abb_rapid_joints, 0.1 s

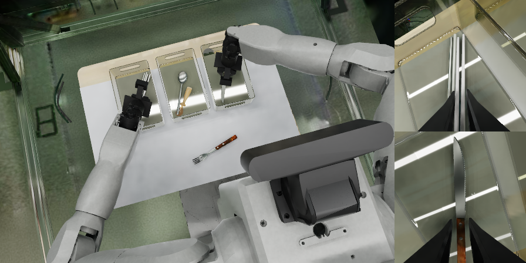R joints -58 -32 89 77 18 19 72, 550 -74 26, -19 9 -98, 41 91 0, 26. L joints 4 50 -34 -100 37 36 -5, 544 276 24, 62 -19 -76, -47 -87 -17, 17. Camera 144 148 1124, 19 -5 -98, -26 -97 0
T_ROB_R: MoveAbsJ [-58.4,-32.2,88.9,77.4,18.1,19.3,71.5], vmax, fine, tool0;
T_ROB_R: g_MoveTo 25.7;
T_ROB_L: MoveAbsJ [3.9,50.0,-34.0,-100.1,37.5,36.2,-5.0], vmax, fine, tool0;
T_ROB_L: g_MoveTo 16.8;

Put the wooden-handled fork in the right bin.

T_ROB_R: MoveAbsJ [-59.0,-34.4,88.1,83.0,16.6,15.2,73.7], vmax, fine, tool0;
T_ROB_R: g_MoveTo 26.5;
T_ROB_L: MoveAbsJ [3.7,50.4,-33.3,-101.3,38.0,37.3,-5.0], vmax, fine, tool0;
T_ROB_L: g_MoveTo 18.2;
